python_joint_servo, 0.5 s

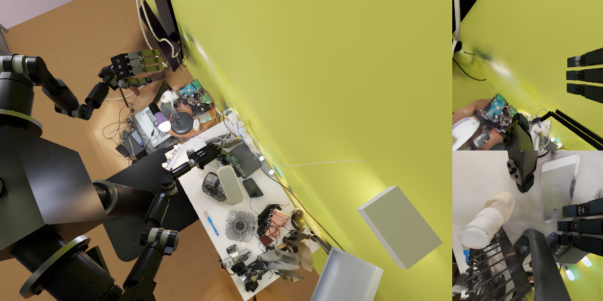R joints 121 -102 -122 -18 83 -41 -98, 432 -72 28, -19 -55 -82, -91 41 -6, 86, tips -111 -52 139, -136 -142 121, -114 -168 136, -89 -188 129. L joints -72 -79 -159 72 -138 -111 -36, 416 444 295, 78 2 -63, 63 -1 78, 114, tips -112 41 144, -161 174 130, -136 197 129, -109 216 121. Camera 393 -329 1278, 13 22 -97, 85 -52 0
right.servo_j([2.111, -1.772, -2.125, -0.306, 1.451, -0.712, -1.707])
right.gripper.move(0.086)
right.move_thumb(-0.111, -0.052, 0.139)
right.move_index(-0.136, -0.142, 0.121)
right.move_middle(-0.114, -0.168, 0.136)
right.move_ring(-0.089, -0.188, 0.129)
left.servo_j([-1.260, -1.373, -2.770, 1.252, -2.400, -1.939, -0.627])
left.gripper.move(0.114)
left.move_thumb(-0.112, 0.041, 0.144)
left.move_index(-0.161, 0.174, 0.130)
left.move_middle(-0.136, 0.197, 0.129)
left.move_ring(-0.109, 0.216, 0.121)

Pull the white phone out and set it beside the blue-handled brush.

right.servo_j([2.056, -1.769, -2.078, -0.424, 1.473, -0.720, -1.807])
right.move_thumb(-0.110, -0.052, 0.139)
right.move_index(-0.139, -0.147, 0.132)
right.move_ring(-0.089, -0.187, 0.129)
left.servo_j([-1.262, -1.375, -2.770, 1.261, -2.399, -1.934, -0.633])
left.move_middle(-0.135, 0.196, 0.130)
left.move_ring(-0.109, 0.215, 0.122)
